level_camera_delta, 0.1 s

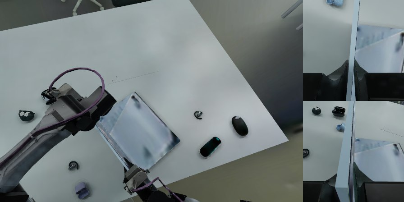R -87 708 132, -67 -3 75, 74 -13 66, 6. L -222 660 282, -37 76 53, 69 -15 70, 8. Camera 895, 1 88 47, 100 -1 0

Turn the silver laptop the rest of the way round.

R496495481503493497494 L493505481501500496492
